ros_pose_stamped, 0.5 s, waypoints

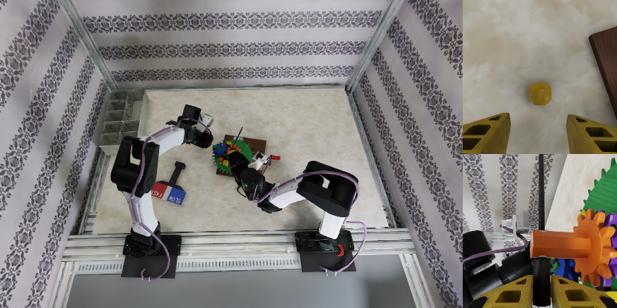R 294 18 138, 91 40 -13, -7 -16 -98, 12. L 422 135 54, 44 -26 -86, -50 -87 1, 40. Camera -177 22 957, 50 0 -87, -2 -100 -1
right_pose: {position: {x: 0.2939, y: 0.0180, z: 0.1384}, orientation: {x: -0.652, y: 0.373, z: -0.392, w: 0.531}}
right_gripper: {position: 0.0116}
left_pose: {position: {x: 0.4223, y: 0.1349, z: 0.0543}, orientation: {x: 0.932, y: -0.247, z: 0.254, w: 0.074}}
left_gripper: {position: 0.0402}

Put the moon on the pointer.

right_gripper: {position: 0.0000}
left_pose: {position: {x: 0.4321, y: 0.1296, z: 0.0343}, orientation: {x: 0.936, y: -0.234, z: 0.256, w: 0.065}}
left_gripper: {position: 0.0401}
